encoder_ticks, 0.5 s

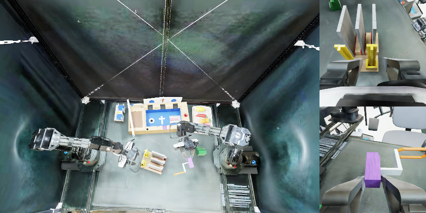R joints -25 13 18 44 103 -137, -25 -175 155, -83 -26 -49, -28 96 -3, 24. L joints 1 -26 52 -33 23 44, -38 136 146, -22 -67 -71, -95 30 1, 38. Camera -198 29 1249, 43 -2 -90, 2 -100 3
1768,2193,2257,2543,3222,487,24,2061,1757,2641,1670,2313,2546,38

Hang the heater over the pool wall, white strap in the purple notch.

1738,2092,2101,2564,3324,756,0,2061,1757,2641,1670,2313,2546,38
